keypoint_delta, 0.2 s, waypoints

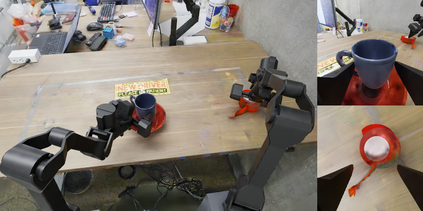R 397 658 575, 14 91 38, 94 0 -35, 86. L -63 609 491, 57 24 78, 81 0 -59, 74. Camera 723, 0 76 64, 100 0 0

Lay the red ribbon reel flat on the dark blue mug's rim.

R500500500504500498495500501 L499505501469500523534501476
